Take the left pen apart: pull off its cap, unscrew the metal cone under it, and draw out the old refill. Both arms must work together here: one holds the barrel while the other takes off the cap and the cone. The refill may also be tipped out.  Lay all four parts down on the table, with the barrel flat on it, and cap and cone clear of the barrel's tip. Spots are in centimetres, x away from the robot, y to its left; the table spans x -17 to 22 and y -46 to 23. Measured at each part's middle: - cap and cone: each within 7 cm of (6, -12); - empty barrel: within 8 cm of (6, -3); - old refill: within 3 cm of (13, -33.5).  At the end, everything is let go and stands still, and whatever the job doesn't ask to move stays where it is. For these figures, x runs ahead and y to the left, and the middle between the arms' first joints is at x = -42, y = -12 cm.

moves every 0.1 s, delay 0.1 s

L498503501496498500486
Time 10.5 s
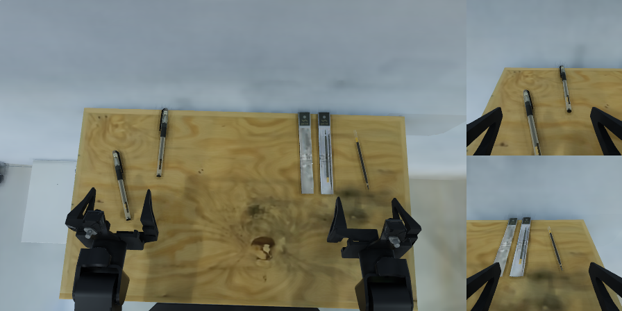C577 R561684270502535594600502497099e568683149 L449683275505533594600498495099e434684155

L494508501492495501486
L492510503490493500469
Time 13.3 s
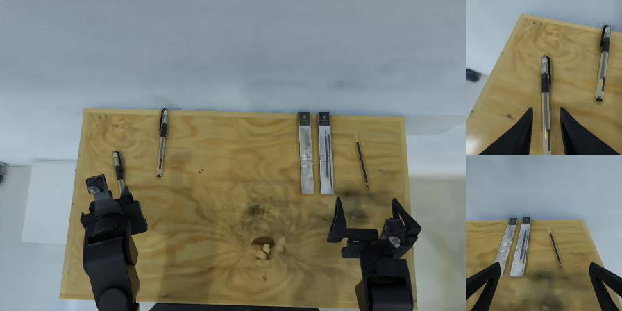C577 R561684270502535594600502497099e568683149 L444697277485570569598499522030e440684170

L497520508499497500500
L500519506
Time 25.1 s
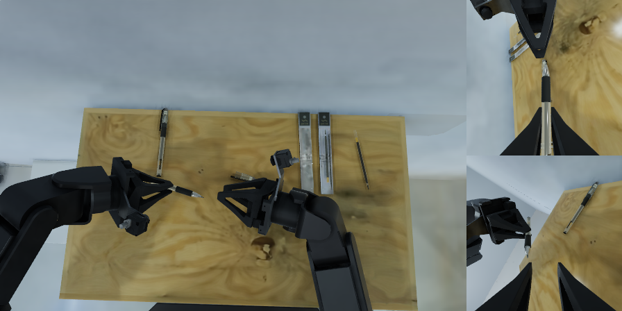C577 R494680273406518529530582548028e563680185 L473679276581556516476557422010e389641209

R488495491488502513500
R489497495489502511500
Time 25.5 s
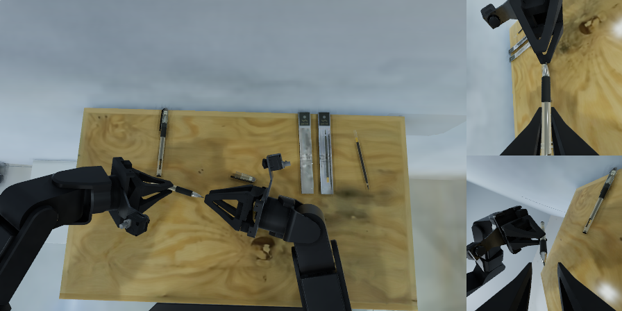C577 R488676272405505530515593534028e557681183 L473679276581556516476557422010e389641209

R495508496497500500500
R499509499
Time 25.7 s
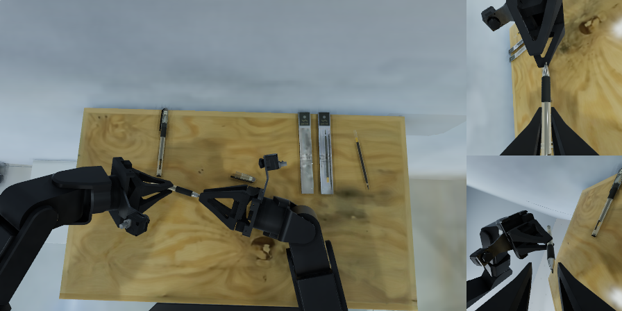C577 R486675271405502530512594532028e557681183 L473679276581556516476557422010e389641209

R500507501
R497507500498500500500
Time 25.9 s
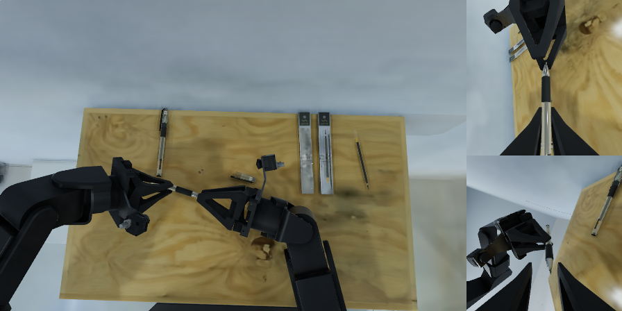C577 R485676271405502530512594531028e557681183 L473679276581556516476557422010e389641209

R498506499e510498505
R498505499e510498504
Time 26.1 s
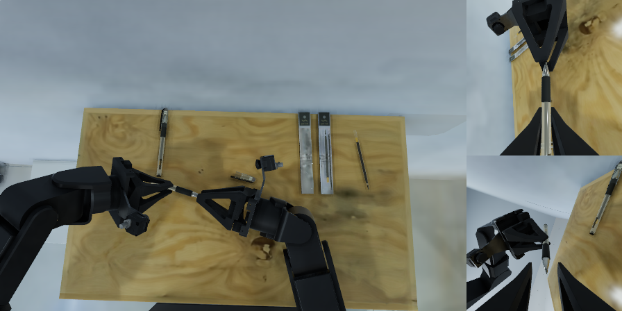C577 R484677271405502531511595530028e557681183 L473679276581556516476557422010e389641209

R502504499
R509505503
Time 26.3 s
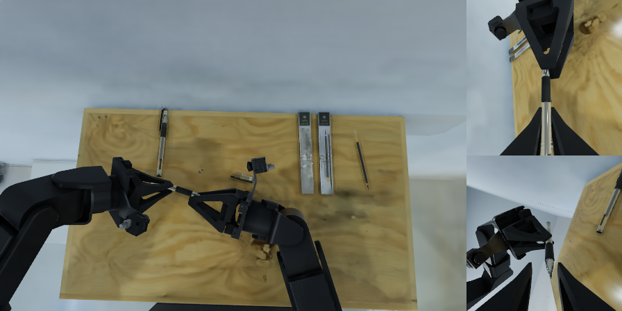C577 R481677270404501529510595530028e557681184 L473679276581556516476557422010e389641209

R509505503
R509504503
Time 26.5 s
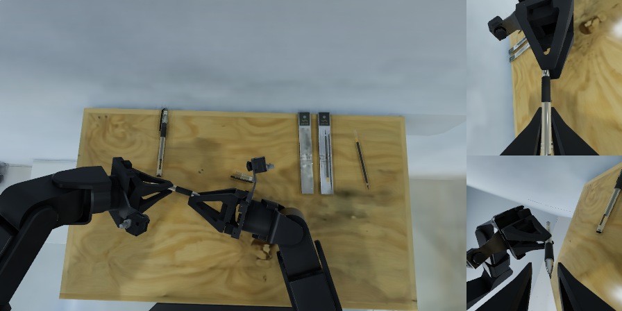C577 R482677270404502528510595530028e558681184 L473679276581556516476557422010e389641209

R507503502
R504501502
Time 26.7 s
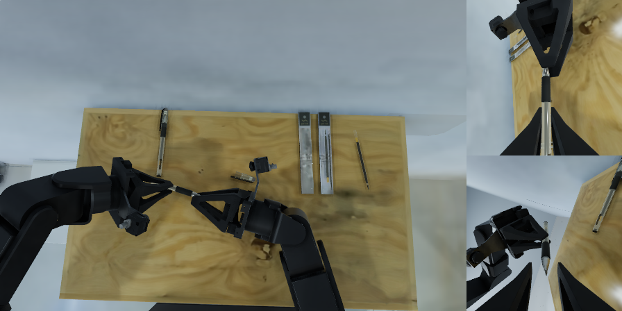C577 R483678270404503529512595530028e558681184 L473679276581556516476557422010e389641209

R502500501
hold
